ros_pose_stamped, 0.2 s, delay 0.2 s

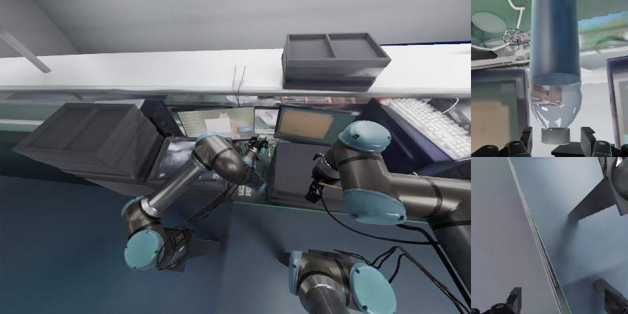R 280 -230 482, 0 0 -100, -93 38 0, 88. L 745 -46 213, 91 -31 -27, 32 95 0, 55. Camera 62 -12 1033, 51 14 -85, 13 -99 -9
right_pose: {position: {x: 0.2803, y: -0.2298, z: 0.4825}, orientation: {x: 0.558, y: -0.830, z: -0.001, w: 0.000}}
right_gripper: {position: 0.0876}
left_pose: {position: {x: 0.7451, y: -0.0462, z: 0.2129}, orientation: {x: 0.129, y: 0.785, z: -0.098, w: 0.598}}
left_gripper: {position: 0.0546}

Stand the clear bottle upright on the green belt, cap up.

right_pose: {position: {x: 0.2803, y: -0.2297, z: 0.4824}, orientation: {x: 0.558, y: -0.830, z: -0.001, w: 0.001}}
right_gripper: {position: 0.0875}
left_pose: {position: {x: 0.7253, y: -0.0461, z: 0.2567}, orientation: {x: 0.130, y: 0.785, z: -0.098, w: 0.597}}
left_gripper: {position: 0.0810}
